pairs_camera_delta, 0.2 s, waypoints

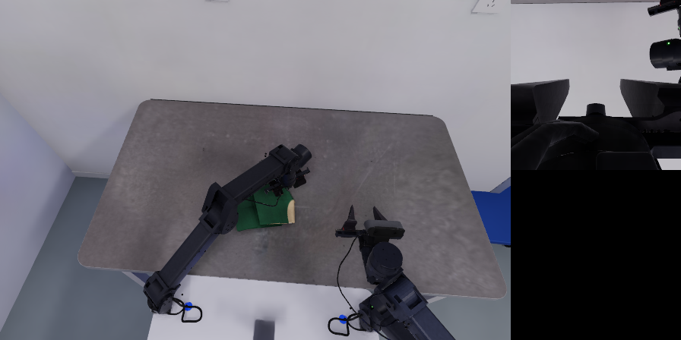R 300 112 824, 4 -76 65, -100 -5 0, 60. L 121 71 1085, 13 42 90, -91 42 -6, 45. Camera 972, 1 -55 -83

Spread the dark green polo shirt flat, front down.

R: position x=+0 y=+0 z=+0 grip=-1 | L: position x=+0 y=+2 z=+1 rotation rx=-0.3 ry=-0.1 rz=+0.1 grip=+1
